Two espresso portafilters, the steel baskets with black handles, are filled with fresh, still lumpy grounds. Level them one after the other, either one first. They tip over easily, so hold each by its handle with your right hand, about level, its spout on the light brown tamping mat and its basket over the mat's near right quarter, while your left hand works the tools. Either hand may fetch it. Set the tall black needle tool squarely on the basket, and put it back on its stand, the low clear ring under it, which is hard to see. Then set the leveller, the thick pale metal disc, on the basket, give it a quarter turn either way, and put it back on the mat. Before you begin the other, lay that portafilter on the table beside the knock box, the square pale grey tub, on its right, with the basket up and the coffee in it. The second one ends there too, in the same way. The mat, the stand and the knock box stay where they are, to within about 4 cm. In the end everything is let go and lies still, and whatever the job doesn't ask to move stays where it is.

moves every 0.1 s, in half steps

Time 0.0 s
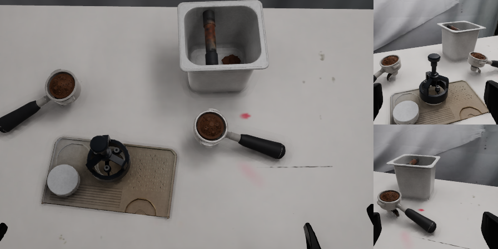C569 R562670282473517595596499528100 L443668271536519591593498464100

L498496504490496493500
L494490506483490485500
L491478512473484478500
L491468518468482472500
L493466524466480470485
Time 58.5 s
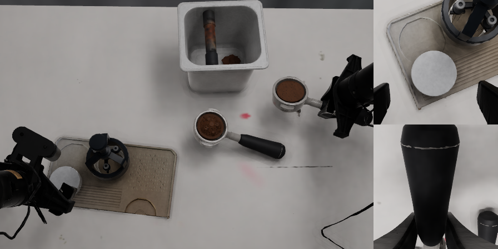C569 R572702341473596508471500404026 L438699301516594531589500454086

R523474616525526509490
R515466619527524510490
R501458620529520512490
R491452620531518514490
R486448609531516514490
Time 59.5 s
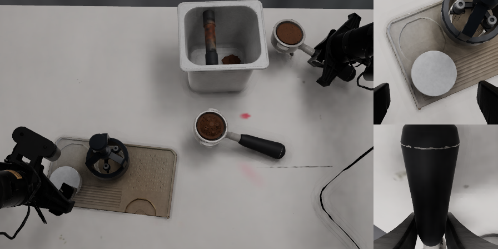C569 R570707373466589529453510412026 L438699301516594531589500454086

R478462573529508510490
R483476555524506505490
R492478540520504503490
R496476532518502503490
R496470530518502501490
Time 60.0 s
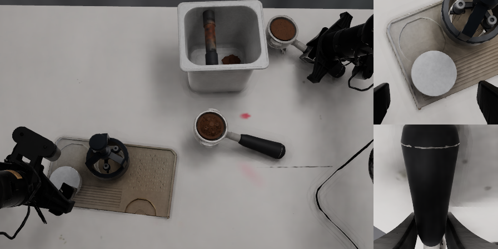C569 R568712378464587533451513414026 L438699301516594531589500454086

R497476526516502501490
R499480522514504501490
R501484520512502501490
R501488516508502500490
R501494512506502500490
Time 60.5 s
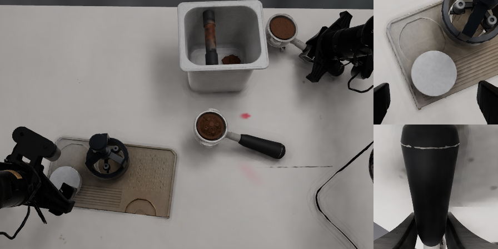C569 R568713379464586535451515414026 L438699301516594531589500454086

R499498510
R499500510
R499498510
R499498510
R500498508
R502498508
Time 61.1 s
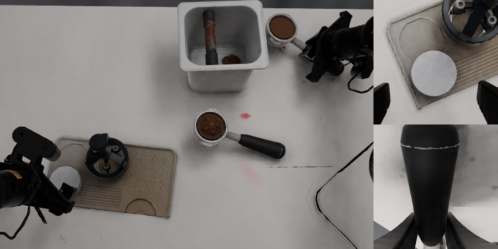C569 R568713379464586536451515414026 L438699301516594531589500454086

R502498508
R500498508
R500498506
R502500504
hold
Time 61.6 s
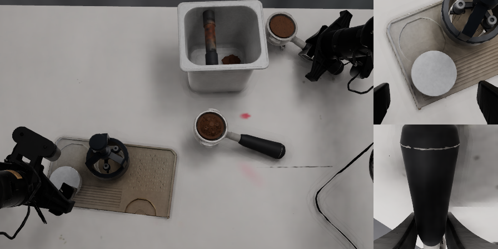C569 R568713380464585538450517415026 L438699301516594531589500454086

hold
hold
R500498500500500500529
R500500500500500500529
R500500500498500500525
R498500498498498500506
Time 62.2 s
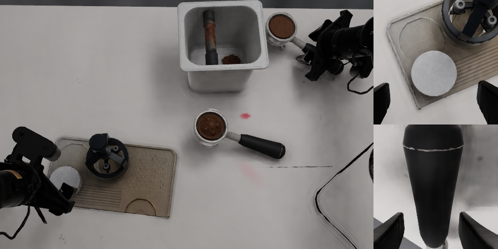C569 R568713381464585538450517415054 L438699301516594531589500454086

R498498498
R498494496
R498494498
R509468484
R518440473496498500500
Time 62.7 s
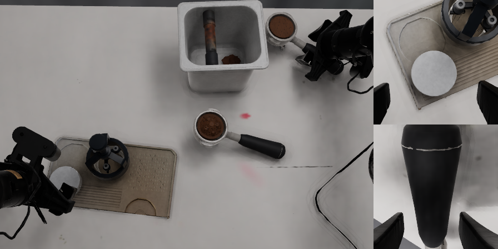C569 R568712380464585537451516415054 L438699301516594531589500454086

R512422461498494502500
R510416459502490504500
R491438445502486508500
R470460434499482514500
R460476434497480516500
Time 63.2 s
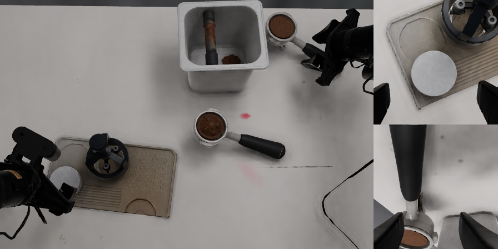C569 R565699370457584533458513410054 L438699301516594531589500454086

R456484431499482516500
R456484427499482516500
R456484425499484516500
R456482425499484516500
R456482423501486516500
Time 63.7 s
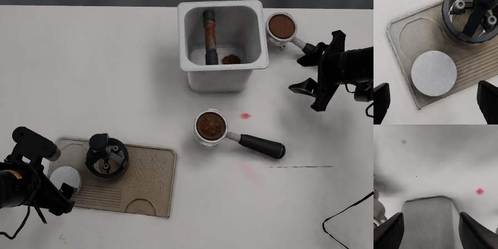C569 R557697354444579524468506405054 L438699301516594531589500454086

R456484423501488514500
R458484423501490514500
R460486424501490514500
R466488436503492512500
R468488434503494512500
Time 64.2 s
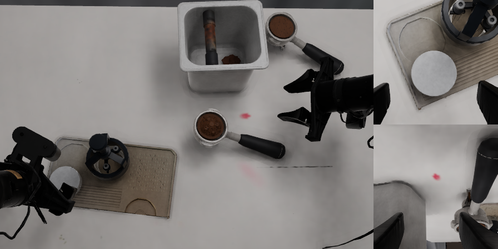C569 R549695339435574518475502403054 L438699301516594531589500454086

R468488432503494512500
R477490451503496510500
R479494455503496510500
R478496457504498508500
R482498461502500506500
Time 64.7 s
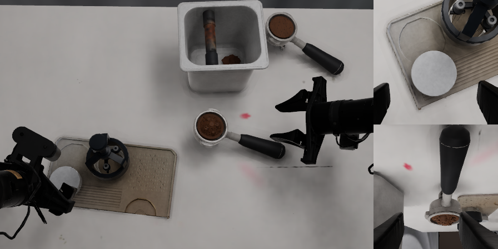C569 R544694328429569516478501402054 L438699301516594531589500454086

R484506473
R483514483502502504500
R483518485
R489514489
R490514493
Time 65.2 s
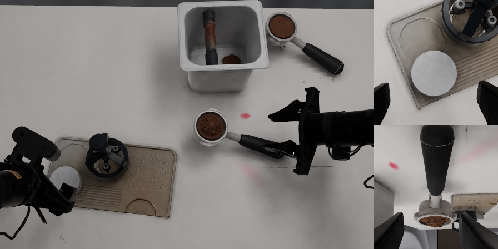C569 R541696324428567517479501402054 L438699301516594531589500454086

R492514498
R490518497498500500500
R490520497
R490524495
R494520498
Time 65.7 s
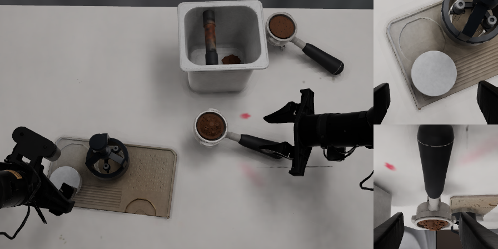C569 R539698324427567516479501402054 L438699301516594531589500454086

R498516498
R500514496
R500512496
R500512496
R500512496
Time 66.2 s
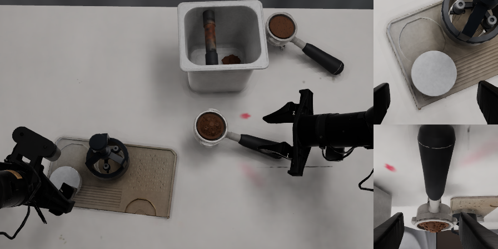C569 R539698324427567516479501402054 L438699301516594531589500454086

R500510496
R500506498
R500502498
hold
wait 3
R483516509502502500500
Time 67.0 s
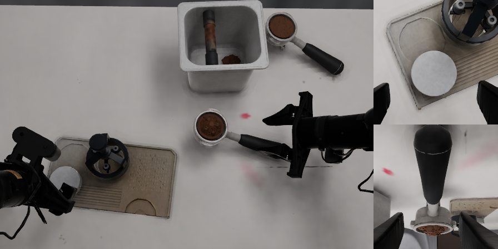C569 R539700324428567516478500402054 L438699301516594531589500454086

R469534516504504500500
R457550516
R453556511500502500500
R462546506
R472534502498498500500
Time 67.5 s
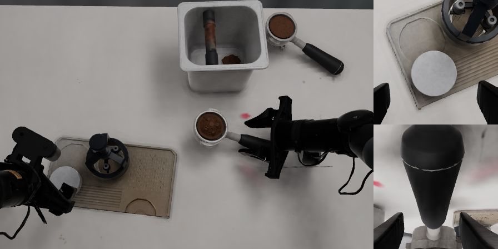C569 R530709326428567517478501403054 L438699301516594531589500454086

R482520501
R486512501
R494504506500500500460
R498500506502500500460
R498498506502500502460
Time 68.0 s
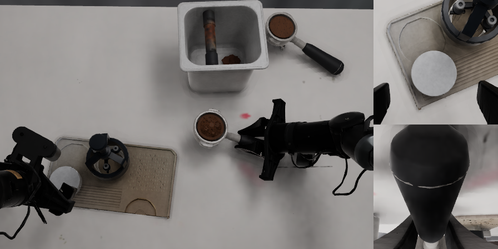C569 R529712325428567516478500402025 L438699301516594531589500454086

R498498504502500502476
R500498504502500502476
R500498504500500500476
R500474498496500496490
R502450492490500491490
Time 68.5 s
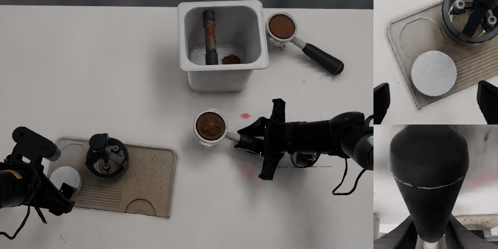C569 R529711325428568515477498403025 L438699301516594531589500454086

R508426494491502481490
R510404499497500476490
R484404501507498482490 L515476511504504496500
R458412500512494493490 L531450522510506495500
R446430495514492501490 L535440526512508493500
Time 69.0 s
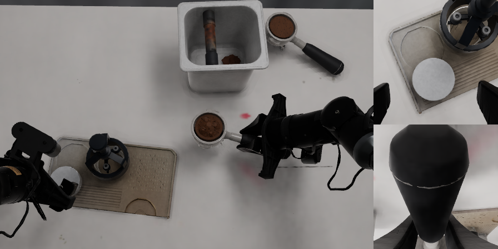C569 R528703322439578511479497402025 L440694303518592534588500453086

R437446480512490503490 L541438522515510491500
R433454472510490505490 L543440519513510491500
R428460464508490504490 L547436517513512491500
R445464473508492506490 L535452512510510495500
R444462471508492506490 L535452510510510495491
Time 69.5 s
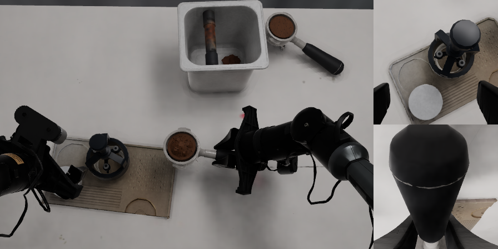C569 R516703313439579504489497401025 L447683308525588541585500448084

R440460466508492506490 L538450508510512495491
R440458468510492507490 L538448508510512493495
R434456458510490507490 L538446506510512493490
R433458454508490508490 L540444504510512493490
R452458471508494508490 L532460502508508494494
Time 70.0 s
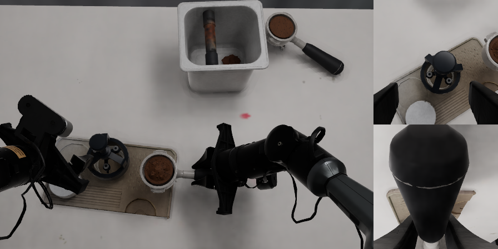C569 R505702303439579499498497400025 L453672310531583546582501442069

R453458473508496508490 L530474506506508496489
R457458476508496508490 L528486508506506496490
R465458484510498509490 L524492507504506496495
R467468486508498508490 L518510507
R473478490508498506490 L514524509500502500500
